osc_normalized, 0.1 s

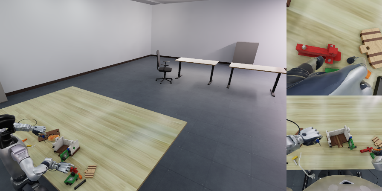R 226 -289 73, 60 9 -79, 35 -92 16, 39, tips -2 70 136, 0 123 134, -12 81 87, -26 81 86, -39 85 77. L 247 129 189, 10 -8 -99, 73 -67 13, 15, tips 4 82 132, 2 112 132, 12 82 88, 27 82 88, 40 85 79. Camera -206 -1270 1109, 76 50 -41, 55 -84 0

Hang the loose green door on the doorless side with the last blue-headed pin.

[-0.016, -0.020, -0.006, -0.012, 0.019, -0.021, 0.07, 0.000, 0.000, 0.000, 0.000, 0.000, 0.000, 0.000, 0.000, 0.000, 0.000, 0.000, 0.000, 0.000, 0.000, 0.000, 0.000, 0.000, 0.000, 0.000, 0.000, 0.000, 1.00, 0.000, 0.000, 0.000, 0.000, 0.000, 0.000, 0.000, 0.000, 0.000, 0.000, 0.000, 0.000, 0.000, 0.000, 0.000]
